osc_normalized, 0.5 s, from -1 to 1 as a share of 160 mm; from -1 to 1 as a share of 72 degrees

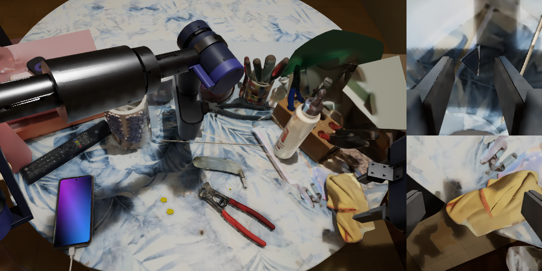R 351 -201 150, 7 12 -99, 89 -45 0, 72. L 605 122 24, 12 4 -99, -99 -9 -13, 29. Camera 212 146 618, 51 -11 -85, -8 -99 8

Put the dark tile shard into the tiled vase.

[0.000, 0.000, 0.000, 0.000, 0.000, 0.000, -0.58, 0.017, 0.004, -0.008, -0.026, 0.088, -0.003, 0.24]
